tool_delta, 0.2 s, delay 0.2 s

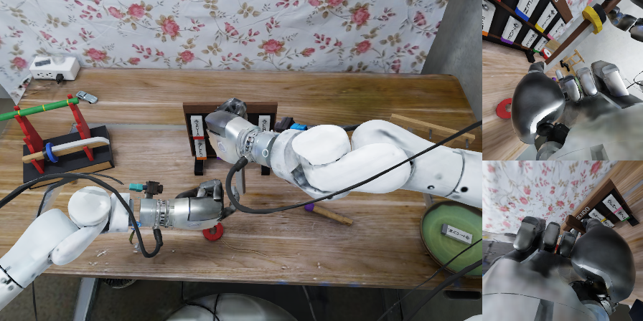R -4 567 483, 11 65 75, 99 -1 -14, 15, tips 33 -146 242, 32 -170 241, 29 -143 144, 51 -138 138, 63 -148 117. L -38 712 429, 43 19 88, 90 -7 -43, 30, tips -45 149 229, -42 188 229, -14 157 133, 6 160 130, 24 168 117. Camera 877, 0 82 57, 100 0 0

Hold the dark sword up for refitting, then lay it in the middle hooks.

R500500500500500500485i500500500l500500500 L506516504497501500503t500501500i500500500
